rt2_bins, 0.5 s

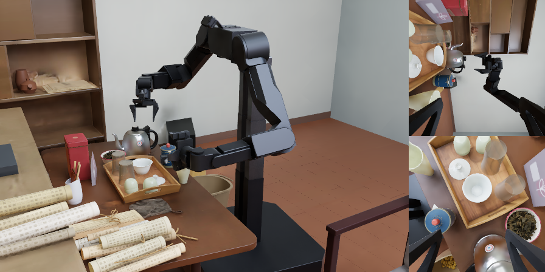R 456 -196 234, 16 44 -88, 94 -34 0, 83. L 439 217 250, 27 -96 0, 1 0 100, 97. Base. Camera 847 1666 838, -33 -88 -34, -94 35 0

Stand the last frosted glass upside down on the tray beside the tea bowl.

0 121 119 134 128 128 128 42 128 128 128 128 128 128 7 128 128 128
